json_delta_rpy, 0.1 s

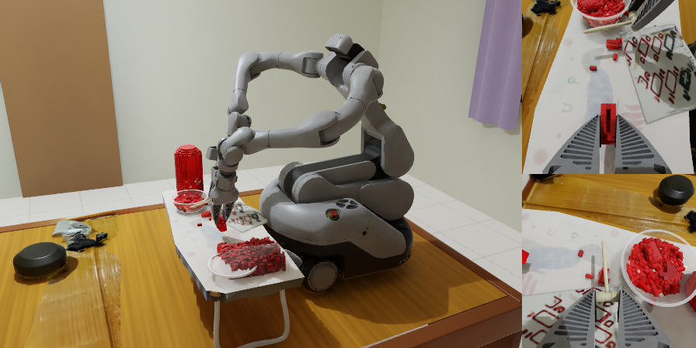R 539 -108 83, 38 10 -92, 24 -97 -1, 38. L 570 116 73, 4 -34 -94, -99 -13 1, 25. Camera 958 1697 854, -31 -89 -34, -94 33 0

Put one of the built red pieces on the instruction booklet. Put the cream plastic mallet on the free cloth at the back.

{"right": {"position": {"x": 6.0, "y": 3.6, "z": 4.2}, "rotation": {"roll": 0.0, "pitch": 0.2, "yaw": 2.3}, "grip": 0.26}, "left": {"position": {"x": -7.3, "y": -10.7, "z": 0.0}, "grip": 0.15}}
